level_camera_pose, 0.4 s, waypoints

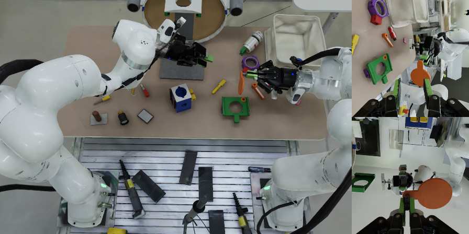R 265 945 610, -99 -8 7, -8 10 -99, 7. L 101 898 640, 89 46 -2, 46 -88 -14, 40. Camera 1165, -1 91 42, 100 1 0
R566736402401492507492510401007 L525725410589546498546412486040

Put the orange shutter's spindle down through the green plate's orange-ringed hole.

R563734407402480507491509401000 L536726410593537494536408487040
